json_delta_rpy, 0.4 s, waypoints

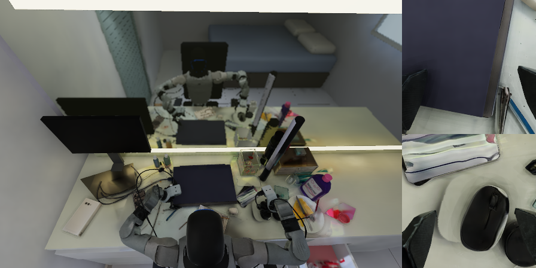R 217 -322 73, 37 9 -92, 26 -97 1, 74. L 267 129 34, 9 -61 -79, -97 -23 6, 82. Camera -88 33 995, 65 -3 -76, -3 -100 2

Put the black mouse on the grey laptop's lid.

{"right": {"position": {"x": -0.9, "y": -12.5, "z": -2.5}, "rotation": {"roll": -0.4, "pitch": 3.4, "yaw": -5.2}}, "left": {"position": {"x": -4.4, "y": 6.3, "z": 12.0}, "rotation": {"roll": 0.7, "pitch": 2.3, "yaw": 1.7}, "grip": 0.95}}
